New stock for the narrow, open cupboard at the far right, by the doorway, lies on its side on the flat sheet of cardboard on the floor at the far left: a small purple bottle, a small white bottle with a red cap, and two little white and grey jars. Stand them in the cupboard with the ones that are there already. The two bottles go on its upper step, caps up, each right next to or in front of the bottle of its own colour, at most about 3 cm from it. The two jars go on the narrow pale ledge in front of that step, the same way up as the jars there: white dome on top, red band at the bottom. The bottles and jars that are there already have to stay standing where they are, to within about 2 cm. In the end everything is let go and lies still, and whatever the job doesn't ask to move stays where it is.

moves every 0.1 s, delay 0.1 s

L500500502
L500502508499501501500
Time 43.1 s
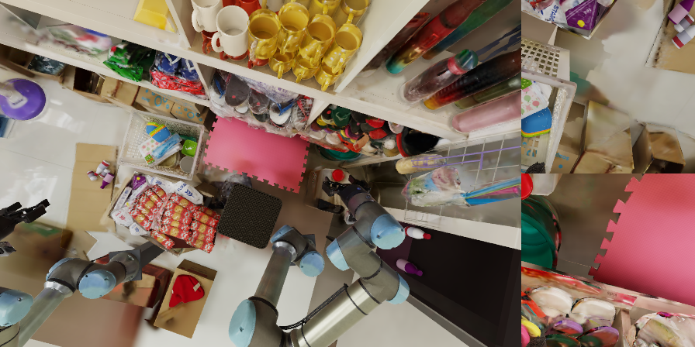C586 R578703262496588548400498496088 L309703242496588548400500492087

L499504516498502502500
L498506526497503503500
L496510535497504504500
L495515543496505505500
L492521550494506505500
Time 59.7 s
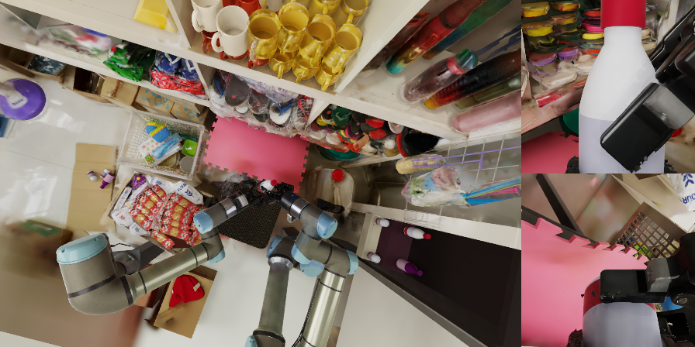C586 R513734255441567544420458457047 L515741254580542543547500412046

L500500500500500500529
L500500500500500500529
L500500500500500500522
L500500500500500500509
hold
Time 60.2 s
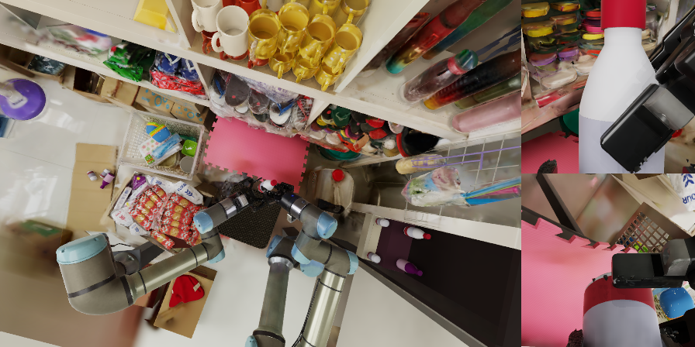C586 R513734255441567544420458457047 L515741254580542543547500412076

hold
R505502502499502499490
R520506507497508497490
R543512513495517494490
R569517518492526492490
R591520516490534490490
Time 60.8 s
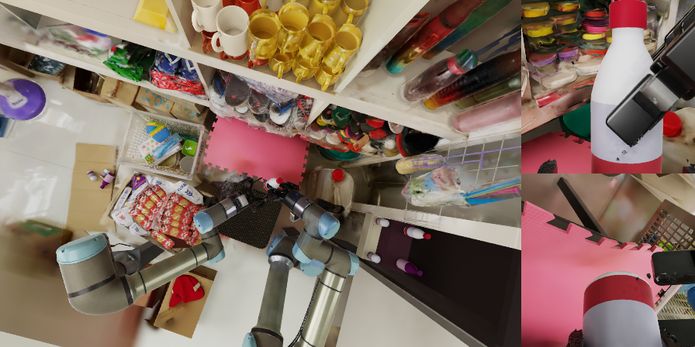C586 R523737258450572548413460470047 L515741254580542543547500412076

R610520510488542488490
R624517497488548487490
R634513482488554487490
R638508463490558488490
R634501445491560487490
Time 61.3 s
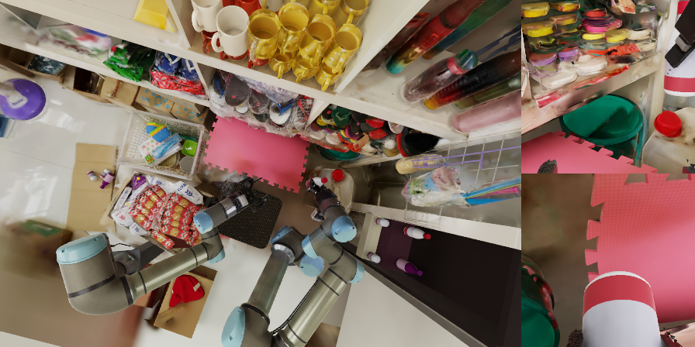C586 R577745257503586550412478543047 L515741254580542543547500412076

R625494428493560487490
R610488415494559486490
R591483407495557486490
R571480406496552486490
R552479412497546487490
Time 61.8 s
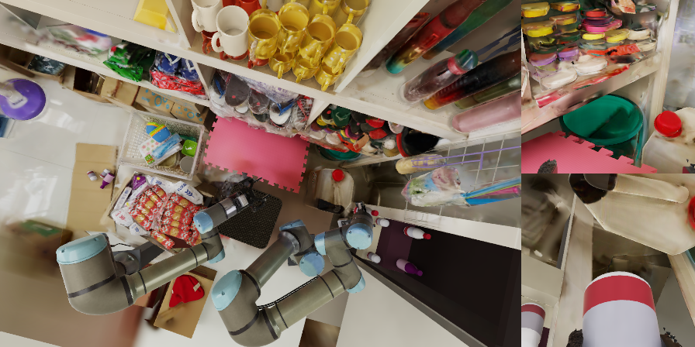C586 R628741221554583511482498598047 L515741254580542543547500412076

R535480424498538489490
R521484442499528491490
R511489464499517494490
R505495484499507497490
R502498496
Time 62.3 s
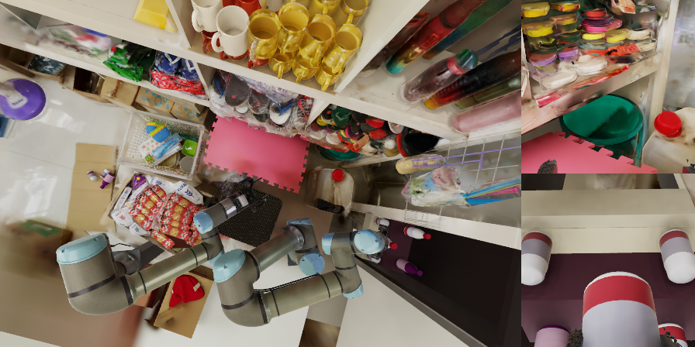C586 R641734193564574480530500595047 L515741254580542543547500412076

hold
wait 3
L497501504499499500500
L486503517497495500500
L469506536493490501500
L449509556490485502500
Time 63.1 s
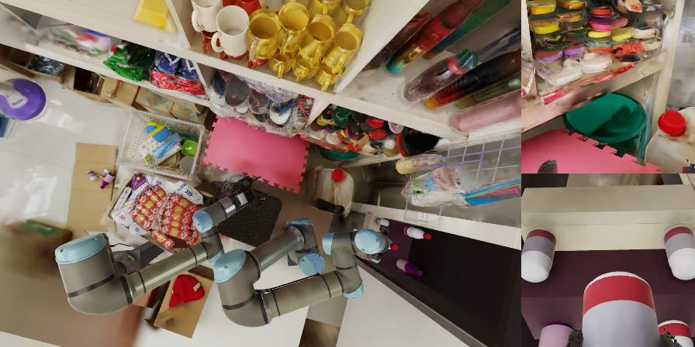C586 R641734193564574479531501595047 L512742258578543545550498414076

L430512570486480502500
L411515579484475501500
L392517584481470500500
L374519584480466499500
L357520579478462498500
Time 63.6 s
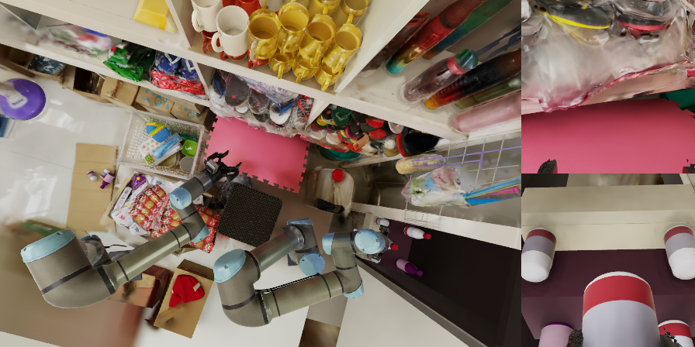C586 R641734193564574479531501595047 L474748291558558558578481441076

L404513547486475499500
L395514540486472498500
L371518536484466498500
L386514531487470497500
L384514518487470497500
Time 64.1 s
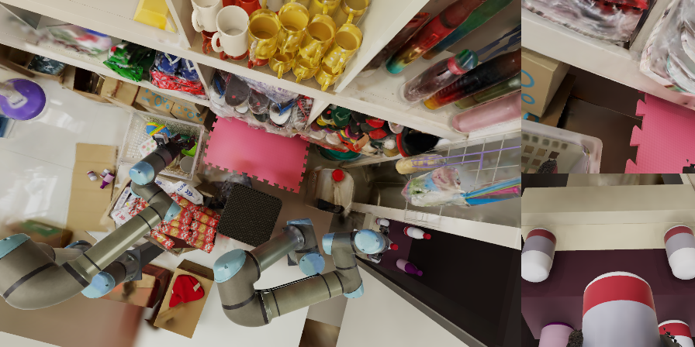C586 R641734193564574479531501595047 L418756315528573562595469494076

L364518509486464496500
L380514507488468497500
L385513493489468496500
L371516480488463496500
L386513482490467496500
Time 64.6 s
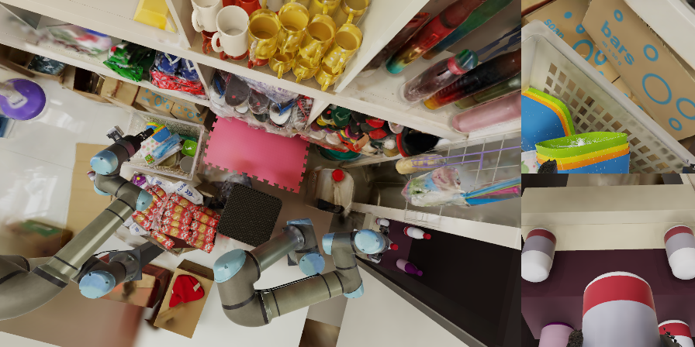C586 R641734193564574479531501595047 L366762317503584554583468546076

L396511472491468497500
L388513458490464496500
L402511462492469497500
L415510456493471498500
L413510446492469498500
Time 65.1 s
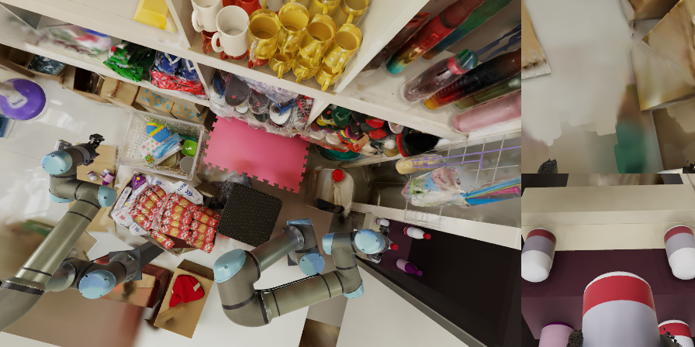C586 R641734193564574479531501595047 L316768303483591537545474585076

L391512426491459497500
L412510428492464498500
L430508434494469499500
L447506444495475499500
L463504458496481499500
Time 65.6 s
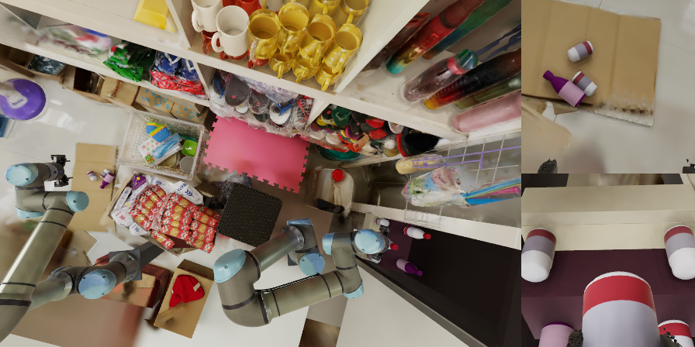C586 R641734193564574479531501595047 L277772273472595513494485599076

L478503473497488500500
L490501488499495500500
L497500497
hold
hold
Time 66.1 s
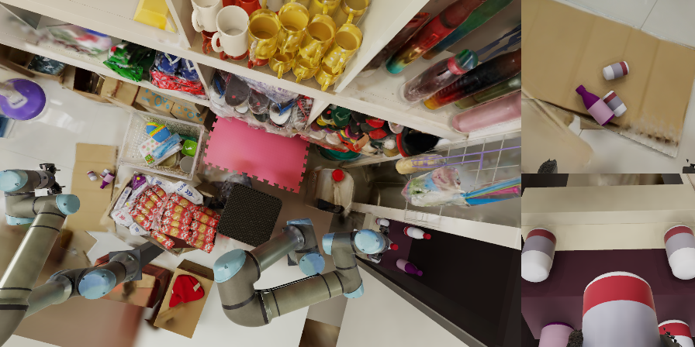C586 R641734193564574479531501595047 L269773264471596506480488597076

hold
L498502501500499500500
L495506506501495499500
L490513514502490498500
L485520522503484497500
L480529528504479496500
L474537531505474495500
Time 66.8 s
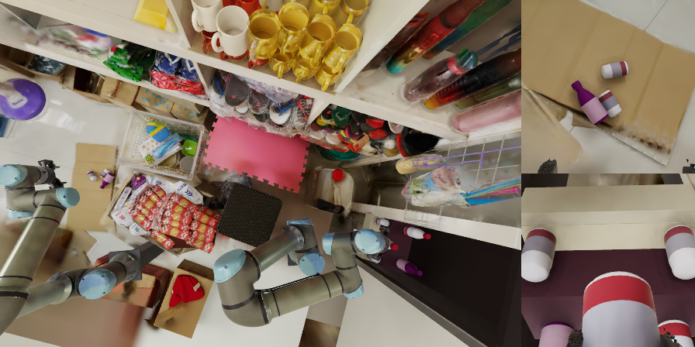C586 R641734193564574479531501595047 L265778270473596505466486593076

L469546533505470494500
L463555534505467494500
L459565532505465494500
L454574529506463494500
L452581523505461494500
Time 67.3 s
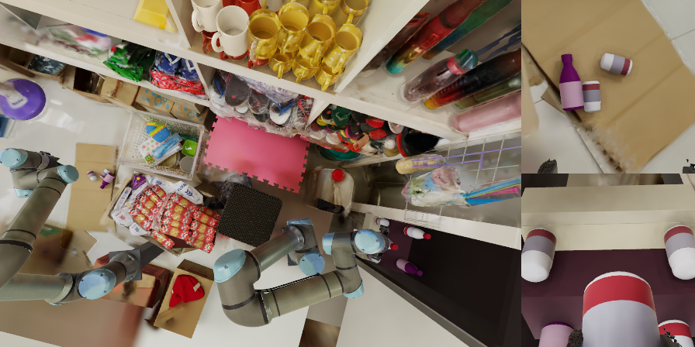C586 R641734193564574479531501595047 L250802285480598501424484563076

L450588517505460493500
L451593509504460493500
L452596502504461494500
L455595495504463495500
L459593489503465495500
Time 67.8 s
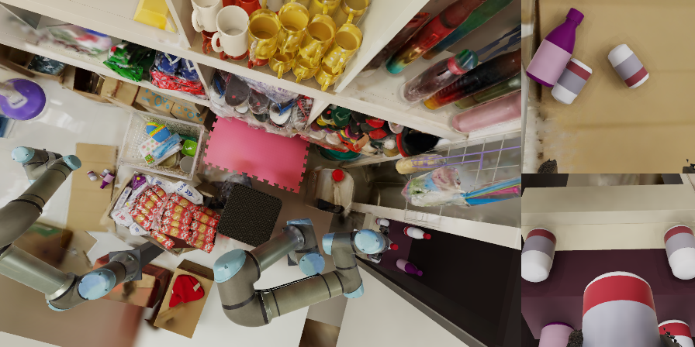C586 R641734193564574479531501595047 L228842291490600500401490504076

L465588484503467495500
L471581481502470495500
L477571479502475496500
L482559481501480496500
L487544484501485497500
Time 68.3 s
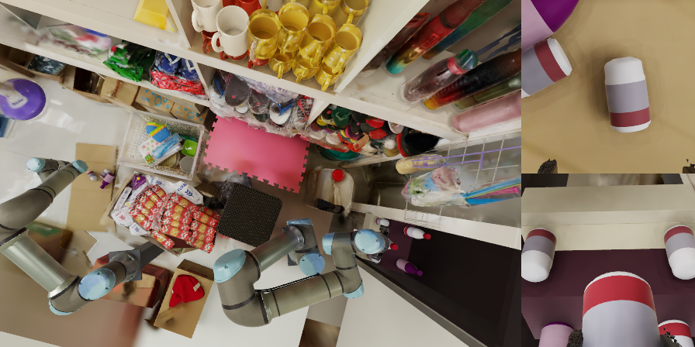C586 R641734193564574479531501595047 L213879284497600501409498458076

L492528490500490498500
L497513494500496499500
L500504498
L500502498
hold
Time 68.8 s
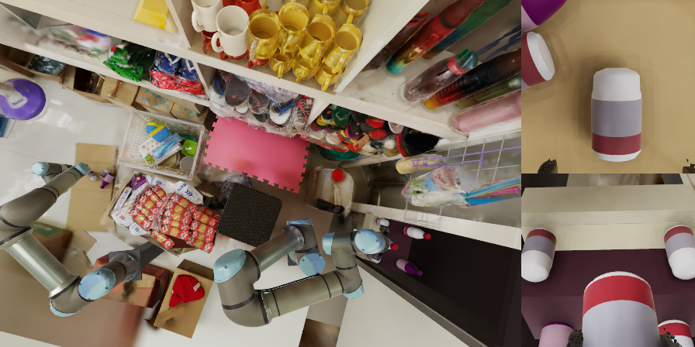C586 R641734193564574479531501595047 L211888281500600501415500448076

hold
hold
R505503500501497500490 L501506498500500500486
R511505500501494500490 L503510496500499500486
R515507500501492500490 L504513494499499500487
R514506500500492500490 L504513494
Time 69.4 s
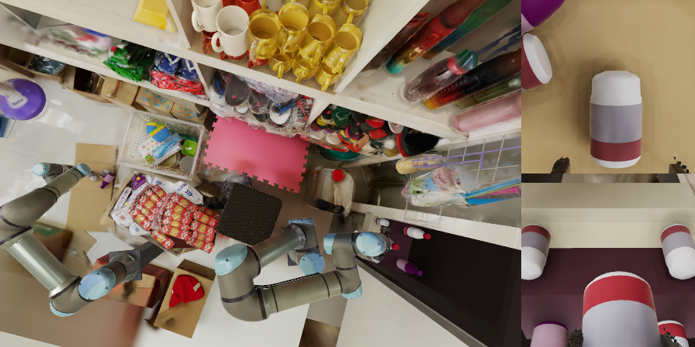C586 R644735192564574482526500596047 L211890280500600501415500447062

R513506500500492500490 L503514495
R513506500500492499490 L502513497
R514506500501492499490 L502514498
R514507500501492499490 L501514499
R514507500501491500490 L500515500
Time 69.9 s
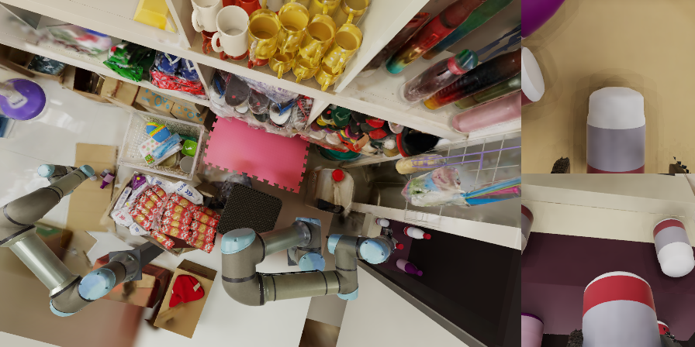C586 R650737192567574491514499599047 L212896278500600500415500447062

R514507500500492500490 L500514500
R514506500500492500490 L501512500
R514506500500492500490 L501510500
R514507500501492500490 L500507500500500500460
R514507500501492500490 L500504501500500500460
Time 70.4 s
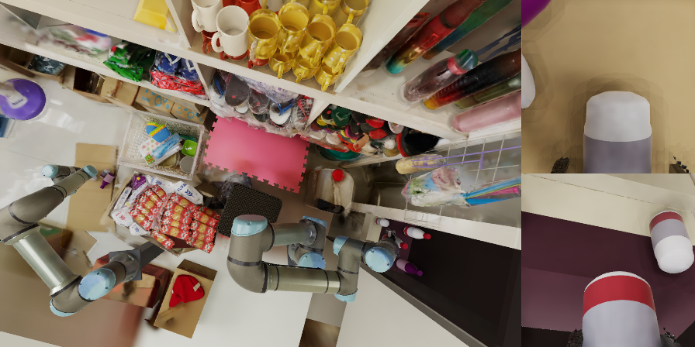C586 R657740192567574501501498600047 L212901278500600500415500447061

R514507501500492500490 L500502500500500500460
R514507500500491500490 L501501500500500500460
R515508501500491500490 L501501500500500500462
R514507500501492500490 L501501500500500500462
R514506501501494500490 L501496499500500500462
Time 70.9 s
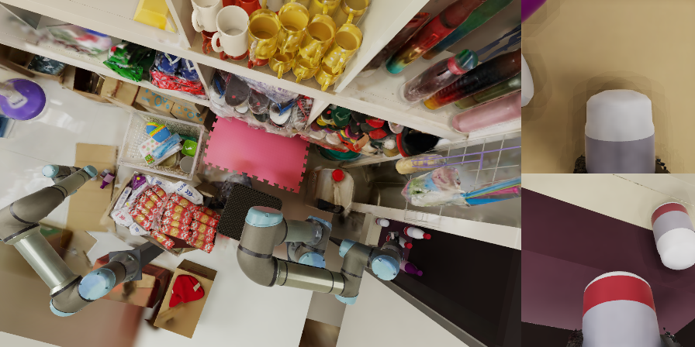C586 R663743192567574510487498599047 L212902278500600501415500447038

R514505501501495500490 L501491499
R515504503500496500490 L501485500
R515503503 L499481503
R515502504 L499481502
R515503504500499499490 L499481502
